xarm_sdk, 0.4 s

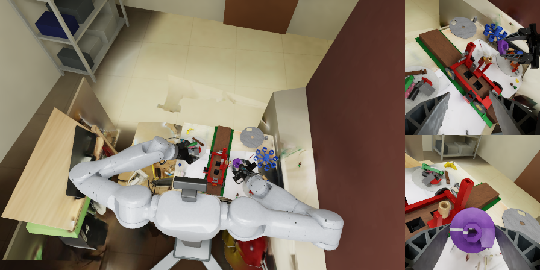R 348 -212 146, 75 38 -54, 60 -74 31, 52. L 331 20 223, 28 -64 -72, -73 -63 27, 51. Camera -155 -47 1355, 48 3 -88, 10 -99 2
right.set_servo_cartesian([347.7, -212.4, 146.4, 150.7, -51.4, 62.6])
right.set_gripper_position(531)
left.set_servo_cartesian([331.0, 20.4, 223.1, 159.5, -40.0, -35.9])
left.set_gripper_position(523)

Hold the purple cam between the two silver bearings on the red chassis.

right.set_servo_cartesian([345.2, -203.4, 157.6, 144.9, -54.0, 68.5])
right.set_gripper_position(106)
left.set_servo_cartesian([328.9, -5.1, 226.0, 158.2, -40.8, -38.1])
left.set_gripper_position(512)
